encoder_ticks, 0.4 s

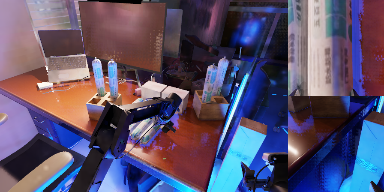R joints 1 1 0 -11 -1 -1, 240 -295 85, 97 4 -25, 4 -100 -1, 88. L joints -37 136 116 -39 -28 12, 510 26 40, 62 12 -78, -48 -73 -49, 52. Camera -127 79 588, 85 2 -53, 2 -100 -1
2063,2063,2048,1920,2036,2037,88,1631,3597,3373,1606,1729,2180,52

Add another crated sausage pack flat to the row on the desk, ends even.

2063,2063,2048,1920,2036,2037,88,1634,3595,3379,1593,1710,2181,52
